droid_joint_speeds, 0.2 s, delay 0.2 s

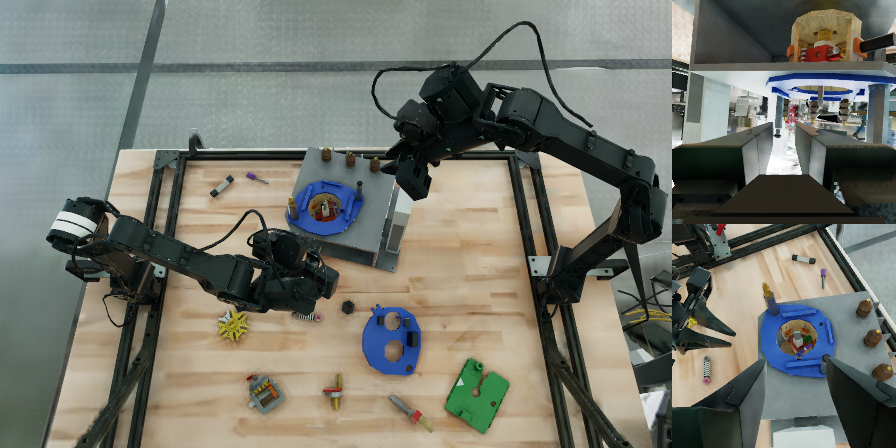R joints -24 91 101 -56 -11 0, 145 -70 328, 11 70 -70, 94 -30 -14, 34. L joints -13 96 56 -15 -57 -54, 58 71 155, 75 -50 -44, 53 85 -8, 16. Camera -310 19 1023, 43 1 -90, 0 -100 -1

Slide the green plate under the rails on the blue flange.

[0.40, 0.13, -0.38, 0.26, -0.40, 0.47, 0.58, -0.16, -0.20, 0.07, -0.19, 0.44, 0.04, 0.80]
